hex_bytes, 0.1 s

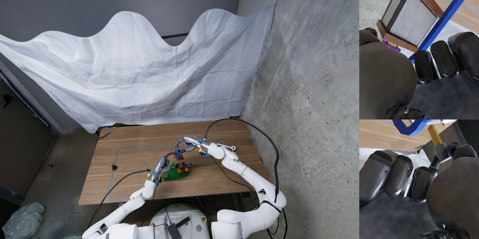R -41 949 581, -67 71 -22, 31 -1 -95, 17, tips -66 -152 218, -66 -178 219, -31 -144 124, -10 -148 121, 4 -149 111. L -65 1091 571, 92 28 29, -30 1 95, 79, tips -64 118 228, -64 212 229, -23 143 133, -4 147 129, 11 154 118. Camera 1311, -2 75 67, 100 3 0

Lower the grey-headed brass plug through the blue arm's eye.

800800800800800800FFF8008008008008008008008008008008008008008008008038008118008008002C4800800800800800800800800800800800800800800800
